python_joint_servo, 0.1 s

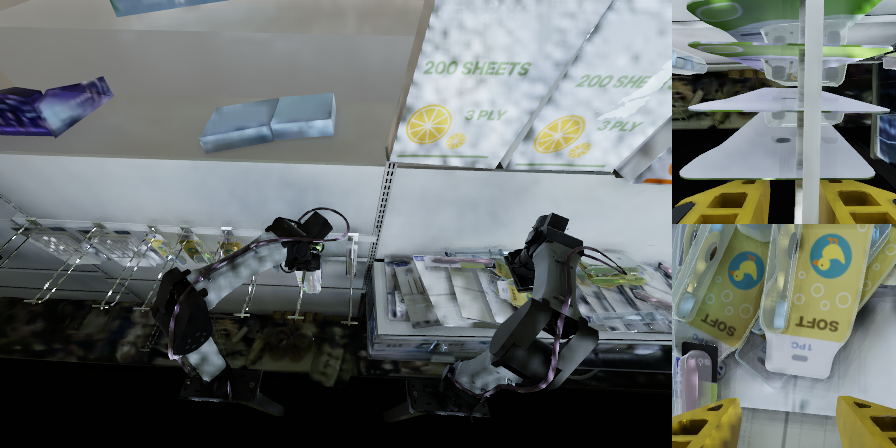R joints -32 92 82 -64 9 52, 282 -513 186, 16 -28 -95, -98 -11 -13, 46. L joints -40 99 85 -62 -12 -38, 308 100 164, 32 1 -95, 0 -100 -1, 20. Camera -99 -8 882, 62 2 -79, 5 -100 1
right.servo_j([-0.553, 1.602, 1.432, -1.111, 0.153, 0.900])
right.gripper.move(0.046)
left.servo_j([-0.693, 1.726, 1.489, -1.084, -0.216, -0.665])
left.gripper.move(0.020)

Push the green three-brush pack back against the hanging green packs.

right.servo_j([-0.646, 1.725, 1.588, -1.160, 0.083, 0.872])
left.servo_j([-0.693, 1.729, 1.495, -1.081, -0.213, -0.657])
